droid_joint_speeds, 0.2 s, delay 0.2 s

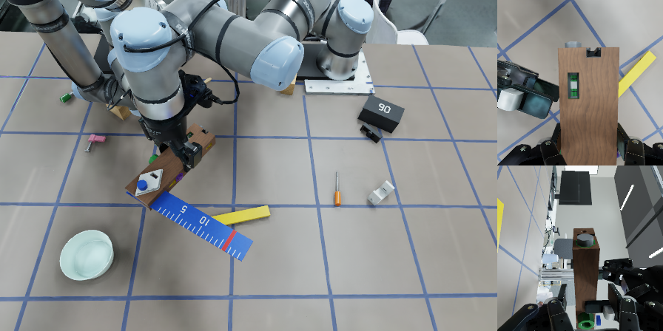R joints 79 -50 145 -278 -46 -90, 481 -140 225, 84 54 2, -3 1 100, 53. L joints -122 -123 -64 -82 91 184, 542 -127 231, 2 -1 -100, 58 81 0, 63. Camera 891 -2 803, -51 5 -86, 1 100 5

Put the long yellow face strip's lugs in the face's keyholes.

[0.06, 0.00, -0.05, 0.05, -0.06, 0.00, 0.39, 0.00, 0.00, 0.00, 0.00, 0.00, 0.00, 0.74]
